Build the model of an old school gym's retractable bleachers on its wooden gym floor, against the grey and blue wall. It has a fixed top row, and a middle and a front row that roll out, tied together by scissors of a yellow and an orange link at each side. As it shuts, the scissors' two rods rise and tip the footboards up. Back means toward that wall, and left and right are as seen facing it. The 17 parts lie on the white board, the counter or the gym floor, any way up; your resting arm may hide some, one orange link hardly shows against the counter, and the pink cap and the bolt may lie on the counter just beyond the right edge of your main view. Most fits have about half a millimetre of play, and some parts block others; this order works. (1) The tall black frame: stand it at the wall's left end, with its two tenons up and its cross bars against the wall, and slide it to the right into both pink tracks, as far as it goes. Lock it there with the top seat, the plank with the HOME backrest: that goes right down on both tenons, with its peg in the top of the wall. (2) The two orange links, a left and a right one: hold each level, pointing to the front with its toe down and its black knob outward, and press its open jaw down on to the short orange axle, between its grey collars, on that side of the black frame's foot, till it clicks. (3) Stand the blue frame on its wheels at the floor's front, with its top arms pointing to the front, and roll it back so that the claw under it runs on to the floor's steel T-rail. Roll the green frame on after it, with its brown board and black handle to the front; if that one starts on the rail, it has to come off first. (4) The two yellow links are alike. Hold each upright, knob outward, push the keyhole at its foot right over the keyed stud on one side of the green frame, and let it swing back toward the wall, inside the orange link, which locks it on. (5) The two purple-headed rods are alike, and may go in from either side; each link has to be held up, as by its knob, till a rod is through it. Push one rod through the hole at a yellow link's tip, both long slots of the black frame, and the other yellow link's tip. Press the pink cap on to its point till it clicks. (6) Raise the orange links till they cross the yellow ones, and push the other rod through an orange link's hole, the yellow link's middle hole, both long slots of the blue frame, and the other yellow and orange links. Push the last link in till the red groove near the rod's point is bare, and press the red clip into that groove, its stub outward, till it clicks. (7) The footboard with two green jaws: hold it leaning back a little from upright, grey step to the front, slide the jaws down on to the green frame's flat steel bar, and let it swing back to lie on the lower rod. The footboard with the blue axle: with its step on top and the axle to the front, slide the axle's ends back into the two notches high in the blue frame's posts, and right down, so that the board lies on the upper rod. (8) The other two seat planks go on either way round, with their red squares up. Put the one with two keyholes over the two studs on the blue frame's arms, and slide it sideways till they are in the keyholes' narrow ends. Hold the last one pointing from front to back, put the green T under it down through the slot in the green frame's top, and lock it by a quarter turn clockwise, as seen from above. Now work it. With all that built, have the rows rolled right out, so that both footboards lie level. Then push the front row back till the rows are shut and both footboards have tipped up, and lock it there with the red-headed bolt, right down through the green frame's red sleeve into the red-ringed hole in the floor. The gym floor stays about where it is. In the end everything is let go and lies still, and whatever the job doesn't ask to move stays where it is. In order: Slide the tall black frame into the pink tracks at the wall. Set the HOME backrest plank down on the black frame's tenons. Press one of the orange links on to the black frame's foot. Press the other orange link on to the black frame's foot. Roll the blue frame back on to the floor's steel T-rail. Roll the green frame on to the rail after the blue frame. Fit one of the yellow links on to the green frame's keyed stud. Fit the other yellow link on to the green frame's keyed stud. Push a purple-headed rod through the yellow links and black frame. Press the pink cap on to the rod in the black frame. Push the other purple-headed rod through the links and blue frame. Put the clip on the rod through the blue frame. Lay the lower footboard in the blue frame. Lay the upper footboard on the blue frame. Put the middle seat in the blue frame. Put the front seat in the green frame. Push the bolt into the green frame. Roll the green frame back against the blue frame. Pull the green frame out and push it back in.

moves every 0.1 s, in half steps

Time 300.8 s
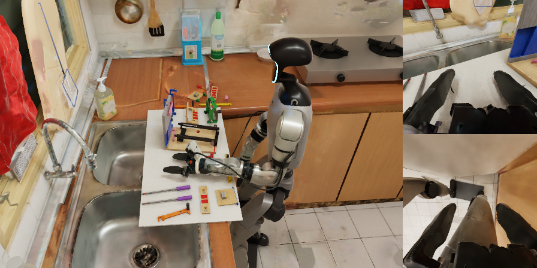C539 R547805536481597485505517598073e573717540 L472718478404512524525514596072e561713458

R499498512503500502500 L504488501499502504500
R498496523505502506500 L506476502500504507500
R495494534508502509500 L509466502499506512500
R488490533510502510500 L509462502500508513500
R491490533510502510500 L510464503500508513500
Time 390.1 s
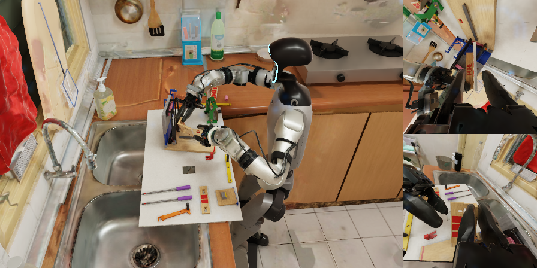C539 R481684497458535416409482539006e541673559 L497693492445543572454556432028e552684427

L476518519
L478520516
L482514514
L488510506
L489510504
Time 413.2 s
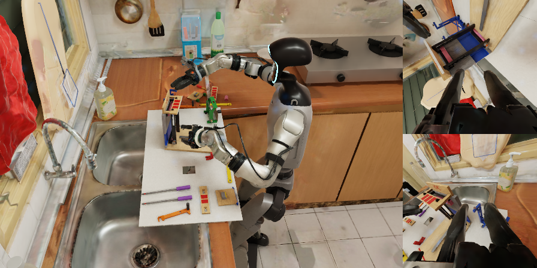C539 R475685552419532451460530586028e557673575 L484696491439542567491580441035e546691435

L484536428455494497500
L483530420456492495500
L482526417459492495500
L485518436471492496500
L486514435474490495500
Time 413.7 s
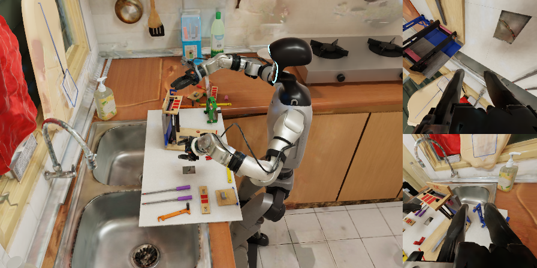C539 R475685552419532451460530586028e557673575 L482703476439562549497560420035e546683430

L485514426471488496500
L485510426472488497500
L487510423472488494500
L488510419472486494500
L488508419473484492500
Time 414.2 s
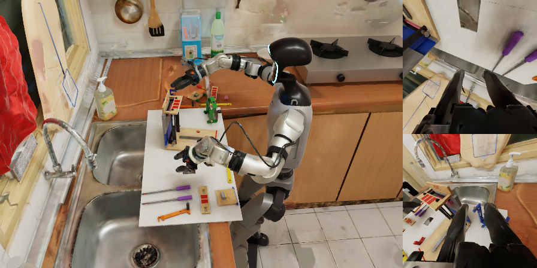C539 R475685552419532451460530586028e557673575 L480705461439573530506542410035e546677429

L494512418474482491500
L496512412474482491500
L499512414476482492500
L502514414474482491500
L507516418476482489500
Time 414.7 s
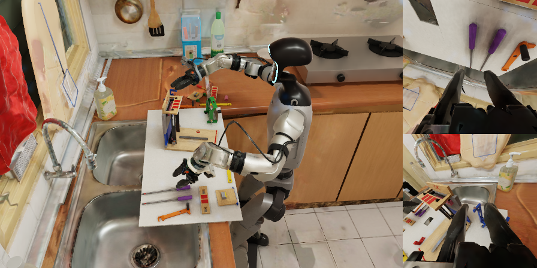C539 R475685552419532451460530586028e557673575 L480709445443582510519525405035e546674428

L507516420476482489500
L505510444485486494500
L506510452488488493500
L508508456489490494500
L508510456488490493500
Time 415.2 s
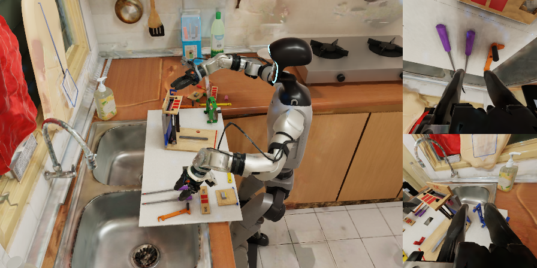C539 R475685552419532451460530586028e557673575 L482713435449586497528513405035e547673428

L506506462488490496500
L505506466491492496500
L503504472492492497500
L504504471492492497500
L504502475493494500500
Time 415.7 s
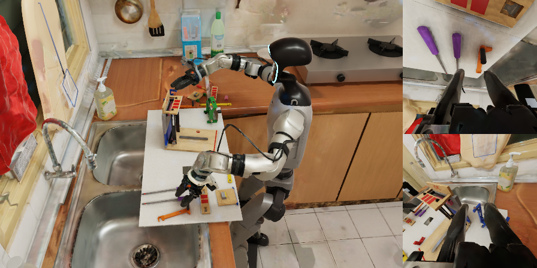C539 R475685552419532451460530586028e557673575 L484715431452587491531508405035e547673428

L504502475493494500500
L502500477493494500500
L499496482496496499500
L499496484
L500496487
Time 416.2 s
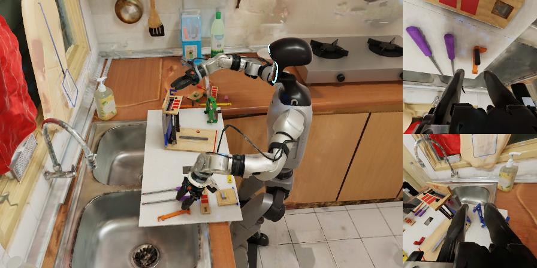C539 R475685552419532451460530586028e557673575 L484715429454588488533504406035e547673428

L500496490
L498496489
L499496492
L499496494
L498496499
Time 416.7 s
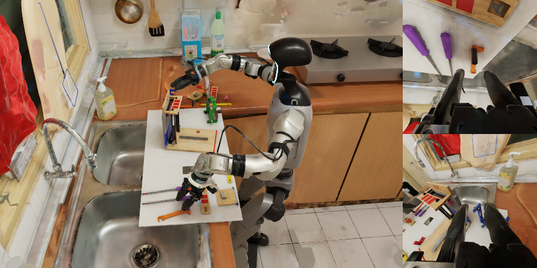C539 R475685552419532451460530586028e557673575 L484715427454588487534504406035e546673428

hold
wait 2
L492512497499498502500
L485524494
L482532491
L486532492497500500500
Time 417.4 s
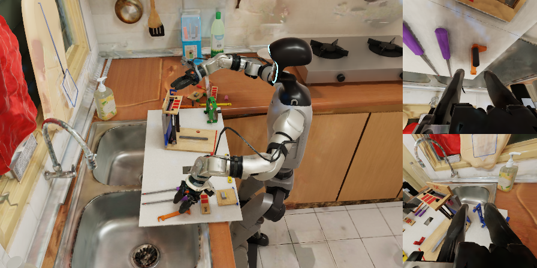C539 R475685552419532451460530586028e557673575 L482718426452587486535504406035e545674429

L490528493
L493518500
L493516500
L493516500
L493518500
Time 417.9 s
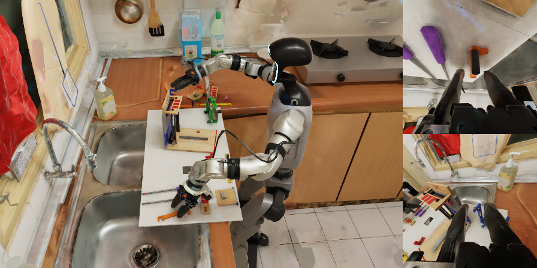C539 R475685552419532451460530586028e557673575 L480722425452586485535503406035e544675430

L493520500
L493518500
L496514499
L499508502
L499506504
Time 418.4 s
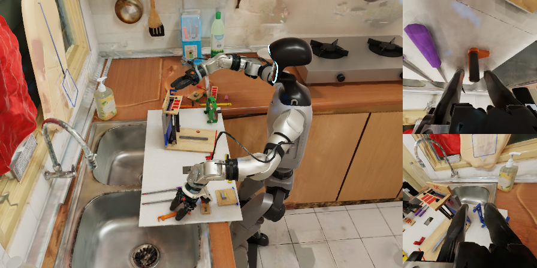C539 R475685552419532451460530586028e557673575 L479724425452587485535503406035e542676431

L501504506
L501504506
L499504504
L499504504
L500504503
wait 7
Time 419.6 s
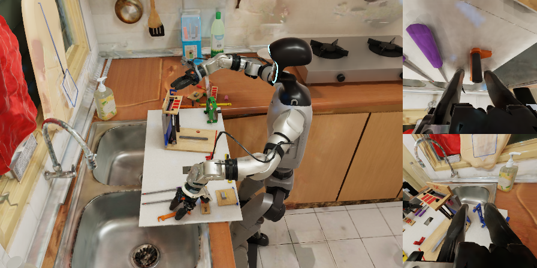C539 R475685552419532451460530586028e557673575 L479724425452586485534503406035e542676431

L502502501500500500465
L502502501500500500465
L503502500501500498479
L503502500501500498488
L503502500501498498488
L502500501500500500488
hold
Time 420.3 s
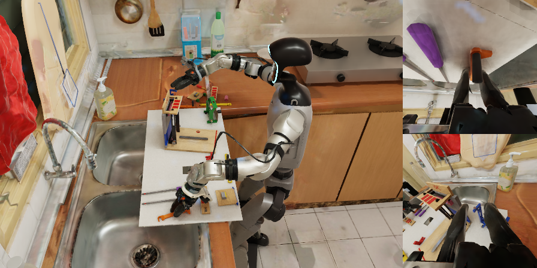C539 R475685552419532451460530586028e557673575 L479724425451586485534503406012e542676431

hold
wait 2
R502510494507500498500 L501490498
R503520490512500497500 L503478500
R504530485517500498500 L502466501
R502532487517500498500 L497458500
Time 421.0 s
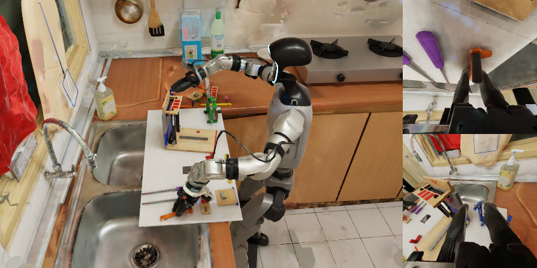C539 R475688551419536453460525588028e557673575 L480723425454588486534502406012e543675431

R502532484517500498500 L490450500
R504532485518498496500 L490462510508500506490
R506534485520498497500 L492474521514500505490
R508536486520500497500 L492482527518500506490
R508538483521500498500 L491482533520500507490
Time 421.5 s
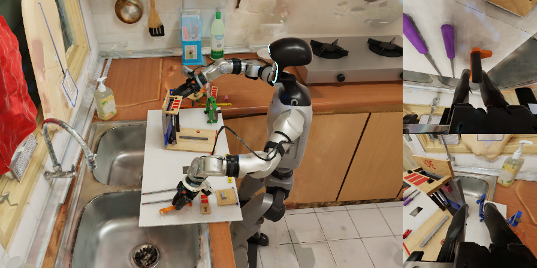C539 R476695548420543458460514591028e557675575 L480719429454588492533509406012e542674430

R505530486517500500500 L491484528518500506490
R507526488517498500500 L490484530518500506490
R507524488517498500500 L491484533518502506490
R508526486519498502500 L489482534520502507490
R508528486519500502500 L491482536520502507490
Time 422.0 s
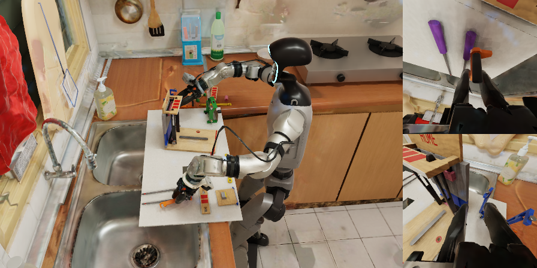C539 R477700546420548464459501591028e557676575 L480718435453588504532521408013e542674431

R508526486518500503500 L489484534518502506490
R508520486516498505500 L489482534518502506490
R508518486516498505500 L489480534518500506490
R509516484518498506500 L488476536520500507490
R509516484517500508500 L489478539520502507490
